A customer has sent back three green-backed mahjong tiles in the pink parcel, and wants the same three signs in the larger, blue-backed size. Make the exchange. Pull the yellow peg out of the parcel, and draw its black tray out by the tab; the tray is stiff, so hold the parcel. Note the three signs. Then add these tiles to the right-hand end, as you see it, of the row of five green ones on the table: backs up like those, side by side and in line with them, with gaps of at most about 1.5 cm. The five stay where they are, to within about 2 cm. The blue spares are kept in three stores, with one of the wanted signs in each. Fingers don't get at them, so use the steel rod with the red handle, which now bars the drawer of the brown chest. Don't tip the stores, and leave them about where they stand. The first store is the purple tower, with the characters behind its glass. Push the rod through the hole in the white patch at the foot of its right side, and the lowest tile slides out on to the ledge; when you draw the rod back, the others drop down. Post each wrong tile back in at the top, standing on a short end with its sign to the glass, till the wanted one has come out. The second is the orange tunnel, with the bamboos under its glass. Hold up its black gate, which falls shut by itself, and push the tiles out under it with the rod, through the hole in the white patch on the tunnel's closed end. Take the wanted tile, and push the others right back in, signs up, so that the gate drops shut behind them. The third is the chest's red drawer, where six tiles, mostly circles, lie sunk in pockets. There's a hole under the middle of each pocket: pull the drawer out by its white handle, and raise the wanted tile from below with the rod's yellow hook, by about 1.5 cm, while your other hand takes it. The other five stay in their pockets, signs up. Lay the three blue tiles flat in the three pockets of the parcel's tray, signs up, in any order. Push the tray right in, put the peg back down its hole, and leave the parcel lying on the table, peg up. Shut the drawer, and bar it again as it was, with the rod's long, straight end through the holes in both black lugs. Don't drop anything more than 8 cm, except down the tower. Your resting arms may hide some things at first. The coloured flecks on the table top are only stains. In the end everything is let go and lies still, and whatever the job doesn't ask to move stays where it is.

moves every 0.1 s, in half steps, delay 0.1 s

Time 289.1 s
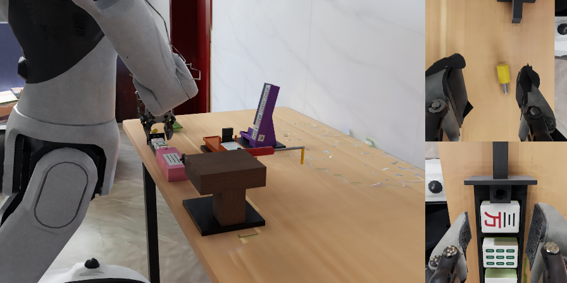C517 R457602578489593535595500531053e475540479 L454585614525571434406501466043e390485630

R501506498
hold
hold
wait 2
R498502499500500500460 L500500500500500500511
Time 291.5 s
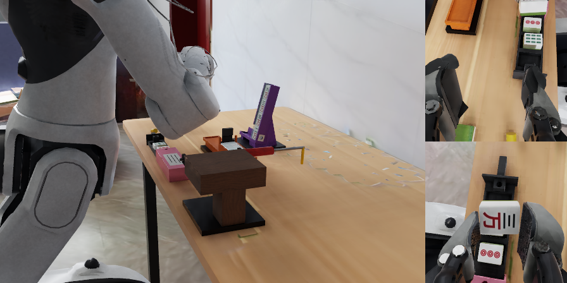C517 R464578569462560570590505544036e486543446 L463569601545537419412505453053e390487629

R522464482532494518490 L511484451476494490500
R525464487532494518490 L510482449474494488500
R525470487531496516490 L508482446474494488500
R524470489531496516490 L509484444476492490500
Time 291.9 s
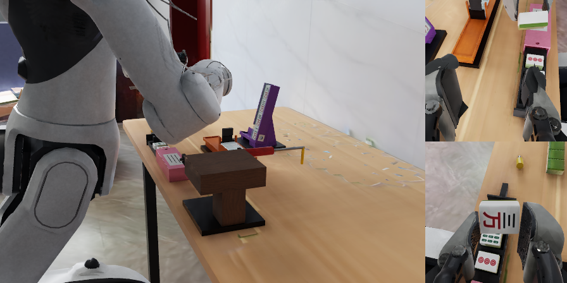C517 R467571566452538579586505550036e486542438 L466566593551521417414505449053e390490629

R521472492532494518490 L507482442476492489500
R525472495532494518490 L506482439474494488500
R522474496529494515490e520490510 L505482443476494490500
R519476500523496513490e528484511 L505486451480494492500
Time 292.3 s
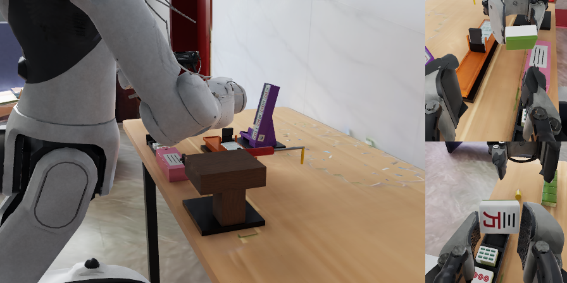C517 R471563564444508582583503556036e485543437 L469562581557500418418503443053e390496628

R515486498519496508490 L502488461483496493500
R509494499509498505490 L501494477490498497500
R506492502507498504490e525484508 L501494484492498498500
R506486500511498505490e531480509 L501494482492498498500
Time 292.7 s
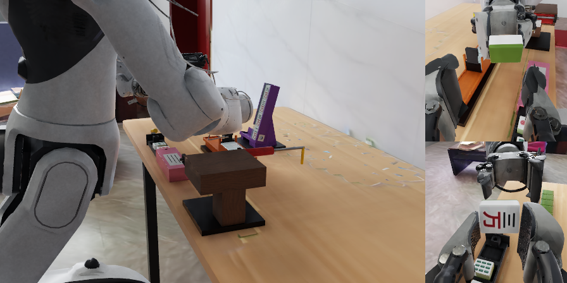C517 R473560564442495581581502558036e488541439 L470560575559490420420502440053e390500626

R509492499510496503490 L500492479490498497500
R507496498508498502490 L499494483492498498500
R504492501508498502490 L498496485492498498500
R504492501508498502490e524482511 L500494485492498498500
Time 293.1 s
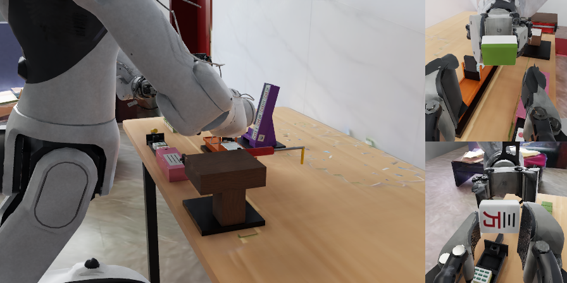C517 R474558563441487580580500560036e492538441 L470559572560485421421501439053e391502626

R504492501508498502490e529478513 L500496485492498498500
R504494499504498501490 L500496487494498498500
R504498501 L499498491
R501496502 L497498495e491506495
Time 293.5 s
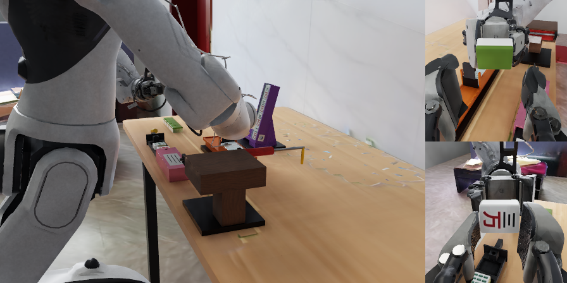C517 R475557563440483578580500561036e495536442 L471558570561481423421500438053e391504625

R501496502 Le491506495
R501496502
R501496502
R501496502
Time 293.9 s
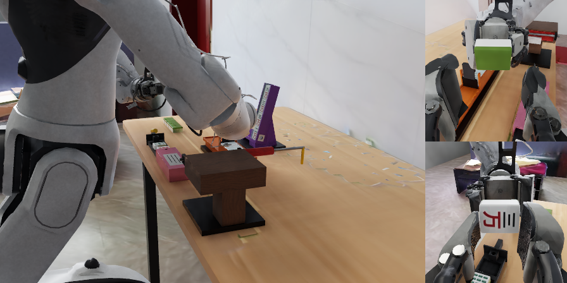C517 R475557563440483578580500560036e495536443 L470558570561481423422500438053e390505624

hold
hold
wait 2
L506498494
L510498488
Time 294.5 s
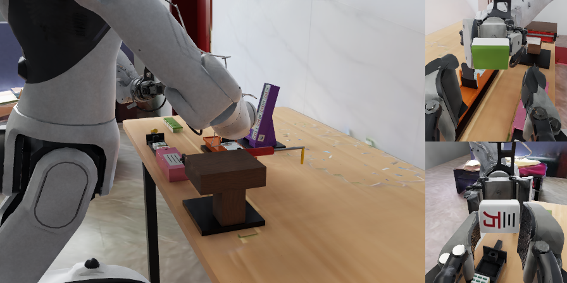C517 R475557564440483578580499560036e495536443 L470558569561481423421499438053e390505624

L512494489501502498500
L510494495
L510496495
L509496492
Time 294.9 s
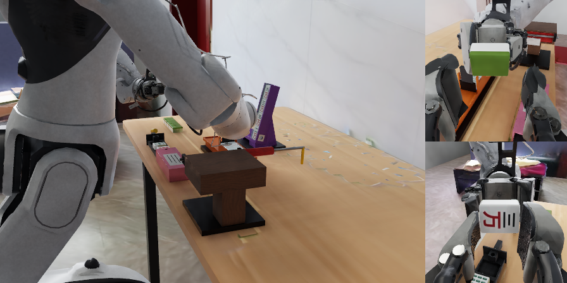C517 R475557564440483578580499560036e495536443 L472557567560481422421500439053e390505624

L511494491
L511494493
L507496496
L504498499
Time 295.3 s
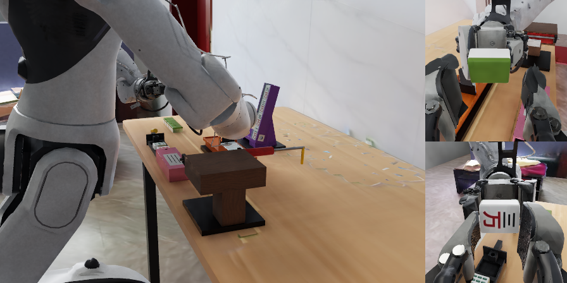C517 R475557564440483578580499560036e495536443 L473557565560481422421500439053e390506624

hold
hold
L501498502
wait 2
L502498501500500500460
L502498501500500500460
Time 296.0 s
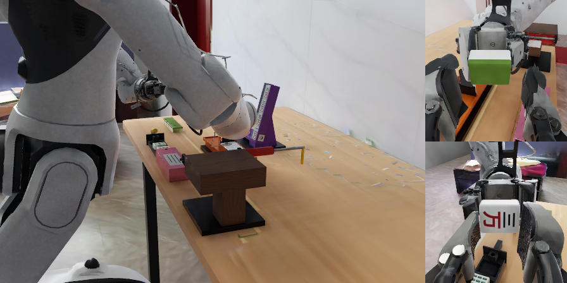C517 R475557564440483578580499560036e495536443 L474557565560481422421500439047e390506624

L499500502500500500460
L498500499500500500466
L498500499500500500466
L498500499500502500466
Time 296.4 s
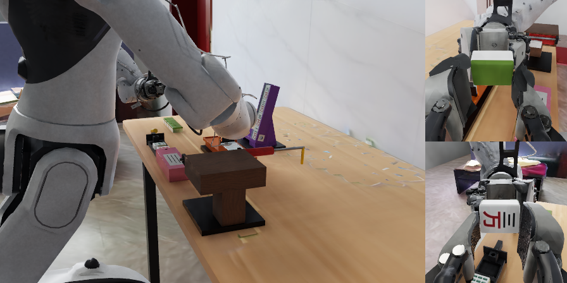C517 R475557564440483578580500561036e495536443 L474557565560481422421500439035e390506624

hold
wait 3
R501500498500498500518
R501500498500498500518
R500502500500500500515
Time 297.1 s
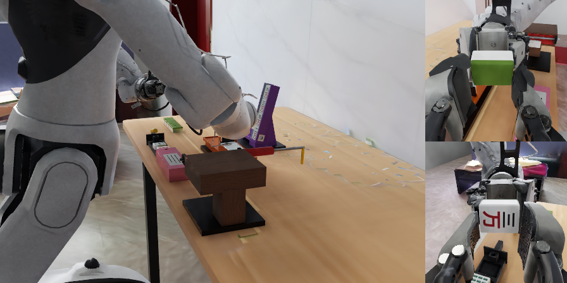C517 R475557564440483578579499561043e495536443 L474557565559481422420500440035e391506624

hold
hold
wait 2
R501510490491502495500 L499512525509500505490
R505520478482504490500 L497524549520502510490
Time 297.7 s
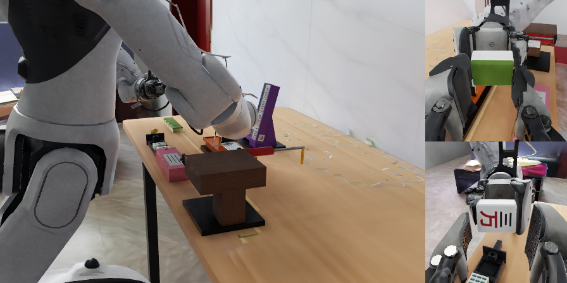C517 R475557563440484578580499561052e495536442 L474557566559482422420500440035e391505624

R500522481476504489500 L505532560531504514490
R490520491475506486500e521474467 L517530555535504515490
R485516495474506484500e523472474 L520528552535504515490
R482522490471502485500 L520526552535504517490
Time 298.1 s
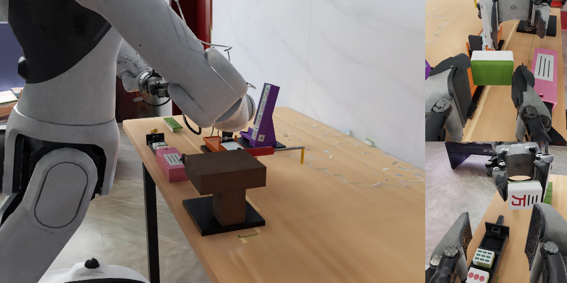C517 R474563561443504582582503557052e498533436 L475564576558505419418503442035e391499627

R483520493473502485500 L520524552535506517490
R485520495471504485500 L520522550535506515490
R484520497471504485500 L518524550535504515490
R482520497473504485500 L515524546533504514490
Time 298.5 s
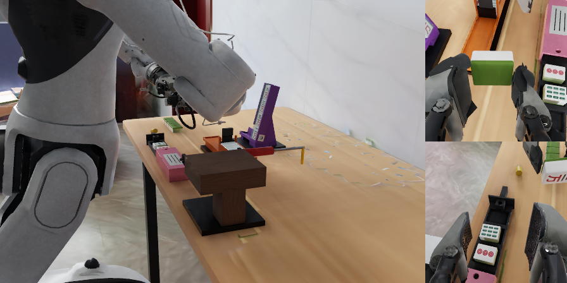C517 R471569560448529580585506553052e500529433 L478570586552533421416506447035e391493629

R484520499473504485500 L512524543533506514490
R483520501471504485500 L510524543535506515490
R482520503474504484500 L509524540535506515490
R482520505473502485500 L508522536533506514490
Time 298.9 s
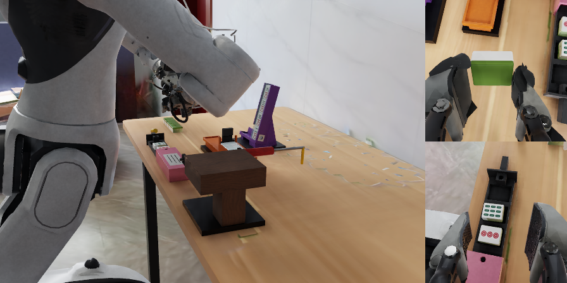C517 R469575560456551574588507547052e502528436 L479577594543558431413508452035e392491629

R481524507471502485500 L505522533533504516490
R483522509473504485500e497508549 L503522530533504516490
R483524509473504485500e494510553 L499522525533506514490
R483524514473504485500 L497522522531506514490
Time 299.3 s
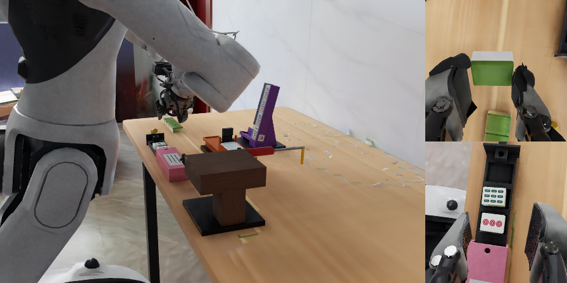C517 R467581560466571562590506542052e503528445 L479584602532578447410508457035e394490630

R485528514471504485500 L494524519533506516490
R487528515471504485500 L492524519533506516490
R486528517471504485500 L489522515531506516490
R486530517471504485500 L487524515533506516490
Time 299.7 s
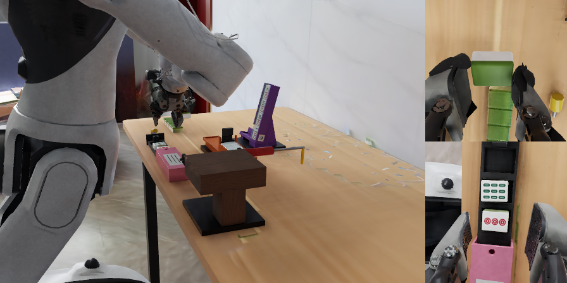C517 R464587563477586546593505537052e501529458 L477589607520592467408506462035e396492630

R487528515475504486500 L488524511529506515490
R490524512478504489500 L489520507524506511490
R495518509482502490500 L491516508520504510490e520502502
R498510506489502495500 L498508501509502505490e516494503
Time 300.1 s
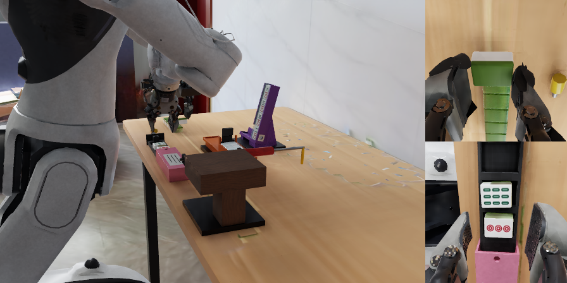C517 R462593565486594531594503534052e497527472 L474595610509599486406503466035e399496629

R498508506491502495500 L500504506510502503490
R499512504489502495500 L497506510513502504490
R496510505489502495500e496478534 L494510505513502506490
R496512505489502495500e498476535 L495510503511502505490
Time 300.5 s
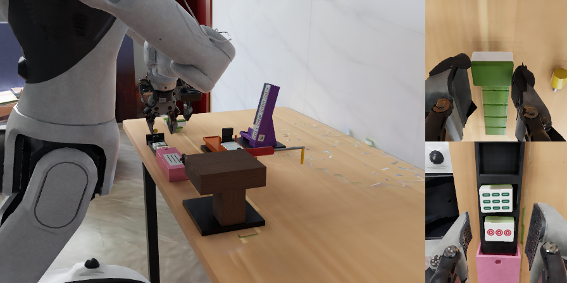C517 R461594566489596525595502533052e495526478 L473596611505600493406503467035e402496630

R502510507490500491500 L496510505511502505490
R501508504492500493500 L497506503509502505490
R499504502 Le512494502
Le508490502
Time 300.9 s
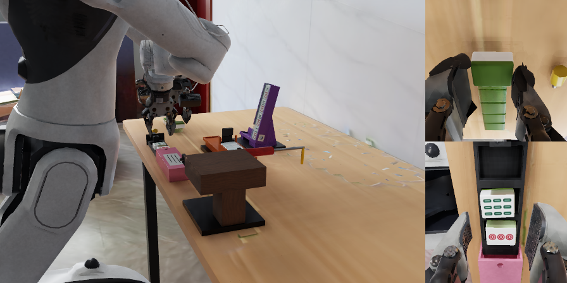C517 R460597567494598518595500532052e493523484 L472598612501600501405501469035e404498629

L501498504
L501498504
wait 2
R501510498 L501508504
R497520495 L499516502
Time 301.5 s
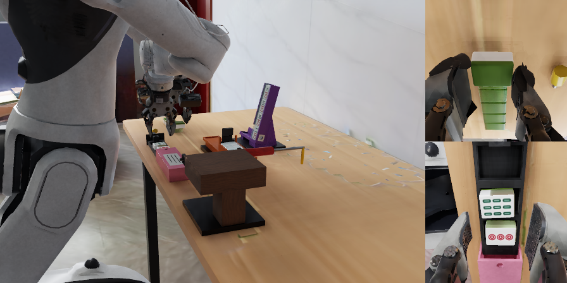C517 R460597567494598518595500532052e493523484 L472598612501600501405501469035e405497629

R495522494 L498518501
R495518496 L498514499
R499516498 L499512502502498501490
R499516498e503494503 L500512500
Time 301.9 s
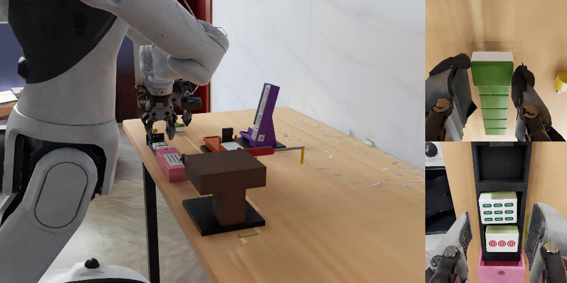C517 R460600566494598517595500531052e492524484 L472601612501600502405502468035e406498629

R498516499e503492503 L498514501
R502514501 L498514501e512496502
R500512500 L498514499e512494502
R498506499 L501506502
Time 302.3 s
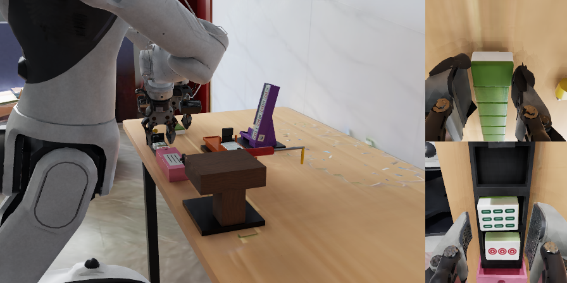C517 R460603566494598517595500531052e492523485 L472603612501600502405502468035e407499629

R496502499
hold
hold
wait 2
R498500501501498502460 L500500500500498500520
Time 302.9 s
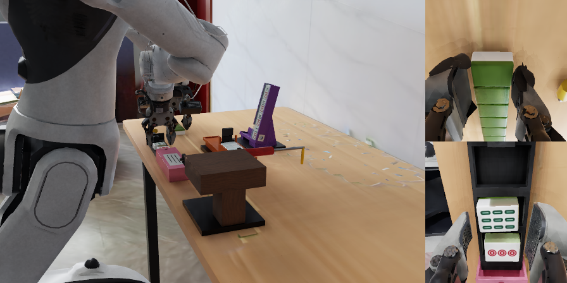C517 R460604566494598517595500531052e492524485 L472604612501600502405501468035e407499629

R499500502500498500460 L500500500500498500520
R500500500500500500461 L498500499500500500517
R500500500500502500466
R500500500500502500466
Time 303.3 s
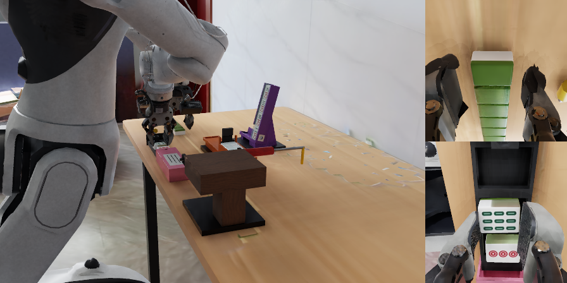C517 R460604566494598518595500532036e492524485 L472604612501600502405502467053e407499629

R500500500500500500466
hold
R500474500 L501470496494498498500
R500448500 L504440493487498494500
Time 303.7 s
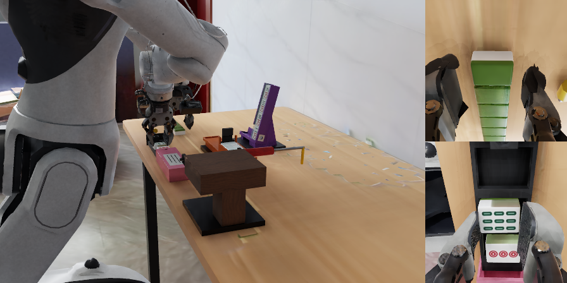C517 R459603566494598517595500532036e492523484 L471603612501600501406501467053e407498629

R506440502511498505490 L516440490479496487500
R511446497520496510490 L517458486472494483500
R518458489525496514490 L513468485470494482500
R516460490529496515490 L509470486469494484500
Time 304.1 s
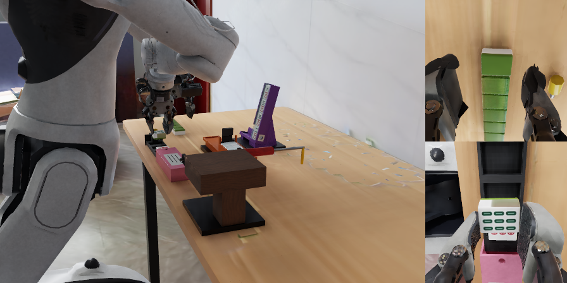C517 R460593565488596526594502534036e498522478 L474593608511598483407504464053e401491631

R519462487529496515490 L508470488469494484500
R519462487531494516490 L509470490470494482500
R517464486531494516490 L508472488470494482500
R515466486529496515490 L507472485469494484500
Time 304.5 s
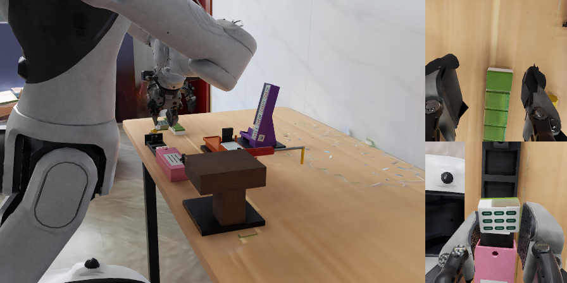C517 R463585563476586545592505540036e505523462 L477586604524589461409507460053e396487631

R516464488529496515490 L505472483469494484500
R517466491529496515490 L504472480469494484500
R517468491529496515490 L499474477469494484500
R517468493531496516490 L495476475471494485500
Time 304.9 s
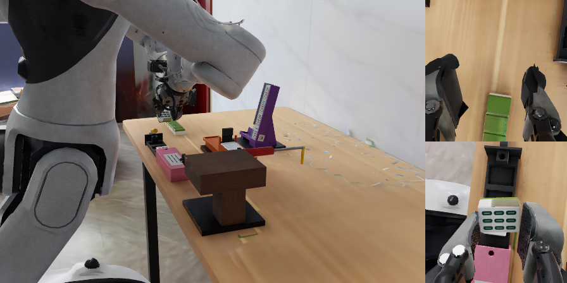C517 R465578562465571561589506545036e506524447 L478579599537573443411509454053e393485631

R518470495531496516490 L492476472471494487500
R518472495528496517490 L491474468469494486500
R521474498526496516490 L490476465469494486500
R523474501529496515490 L486476462469494486500
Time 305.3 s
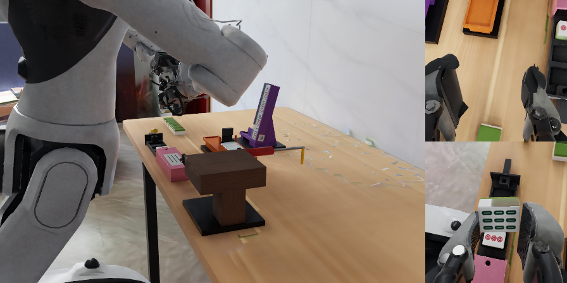C517 R466572561455553572586506550035e506524438 L478573593546556431414508450053e392485630

R522474503529496515490e483518480 L485476460467494484500
R522478503527496515490 L484476455467494484500
R522476505529498515490 L482476455467494486500
R521476506528496517490 L481474452467496486500
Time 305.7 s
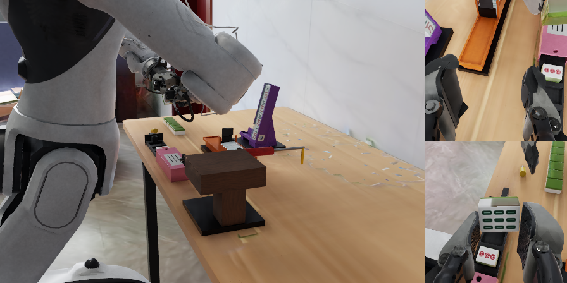C517 R470565562446528579583504556035e503527435 L475566584556528422418506444053e391487630

R513490504515498511490 L488488471481498492500
R515490507515500507490 L491490476485496495500
R511482505518498510490 L492482472480496490500
R515486507516498509490 L487484467480498492500
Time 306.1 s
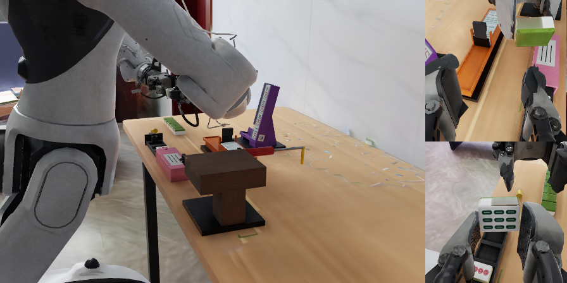C517 R472561562442511581581502558035e501529436 L473561577559511420419504441053e392490629

R509492505509498505490 L493494481489498496500
R508494502509500505490 L496494486490498497500
R508490502511500505490 L496490484489498495500
R507494504509498505490e509492513 L495492484489498495500
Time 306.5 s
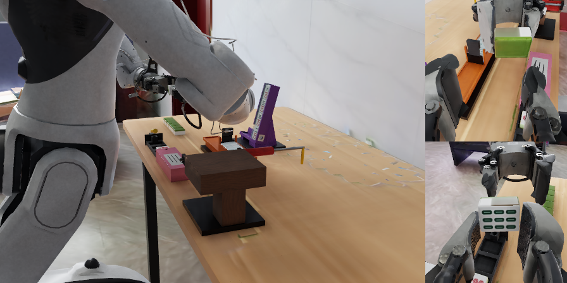C517 R473559563440502580580501560035e500531438 L472559574560502420420502440053e392492629

R507492504507498504490e512488514 L495494488490498497500
R508496502506498502490 L497496491492498498500
R508494502508500502490 L497496491493498496500
R505494504508500502490 L497494489490498497500
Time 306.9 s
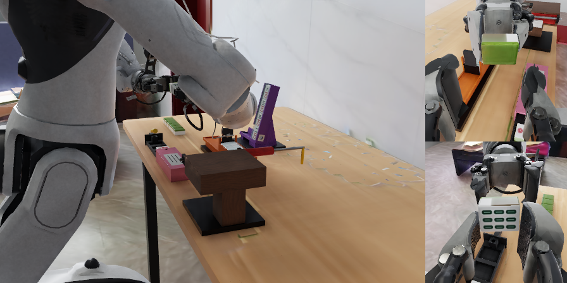C517 R474558563439495579580500561035e501530440 L471558571561495421421501439053e392494629

R503496503 L499496491492498498500
Re510490507
Re511490505
hold
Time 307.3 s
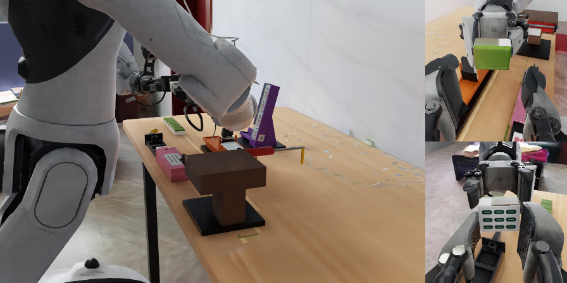C517 R474557563440492579580499560035e501530441 L470556569561490422421500438053e393496628

R504498501
R504498501
hold
hold
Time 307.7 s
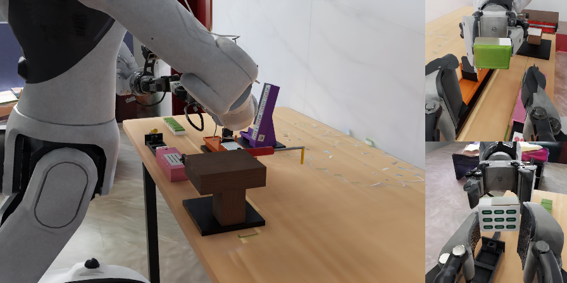C517 R474557563439492579579499561035e502529441 L470557569562490422421500438053e393496628

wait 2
L506500494
L510498486501502498500
L511496485
L509496492
L509496492501500496500
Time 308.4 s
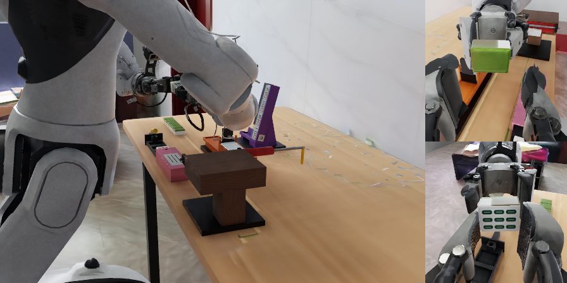C517 R475557563439492579580499561035e502529441 L471557567561490422421500439053e393497628

L512494489
L512494487
L512494489501500496500
L508496494
